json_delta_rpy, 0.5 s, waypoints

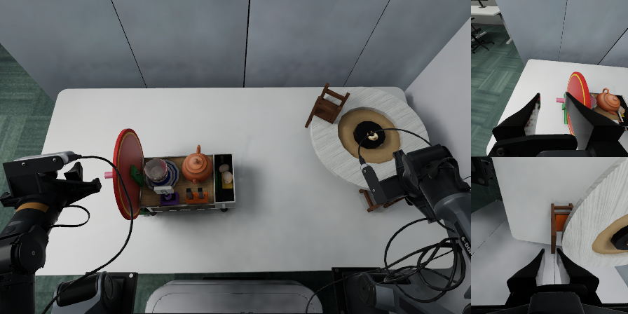R 208 -410 174, 7 -40 -92, 97 23 -2, 21. L 223 342 288, 81 14 -57, 16 -99 -1, 45. Camera 2 12 837, 41 -2 -91, -1 -100 1

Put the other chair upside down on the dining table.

{"right": {"position": {"x": 6.1, "y": -13.8, "z": -27.5}, "rotation": {"roll": 0.0, "pitch": -0.9, "yaw": 0.6}}, "left": {"position": {"x": 0.1, "y": 0.2, "z": 0.0}, "grip": 0.46}}
